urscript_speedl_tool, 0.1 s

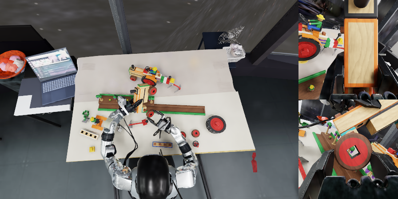R -5 886 257, -81 -8 57, 55 -42 72, 51. L -71 814 330, 76 -1 65, 57 -47 -68, 31. Camera 1031, -2 93 37, 100 2 0

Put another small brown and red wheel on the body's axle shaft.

speedl(in_tool([0.047, -0.006, 0.042, -0.10, 0.51, -0.05]), a=5) # right
rq_move(140) # right
speedl(in_tool([0.000, 0.000, 0.000, 0.00, 0.00, 0.00]), a=5) # left
rq_move(201) # left
